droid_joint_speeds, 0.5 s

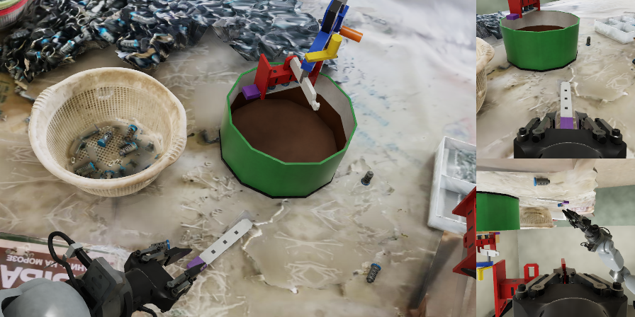R joints 61 -26 -121 99 -112 -27 73, 286 -251 166, 30 95 0, -95 30 0, 5. L joints 142 17 -62 -125 -63 -7 -11, 366 115 40, 54 -65 -53, -76 -65 2, 31. Camera 9 197 851, 55 -17 -82, -9 -99 14

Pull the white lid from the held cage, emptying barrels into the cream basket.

[0.00, 0.00, 0.00, 0.00, 0.00, 0.00, 0.00, 1.00, -0.08, -0.07, 0.07, 0.00, 0.01, 0.01, 0.03, 0.64]
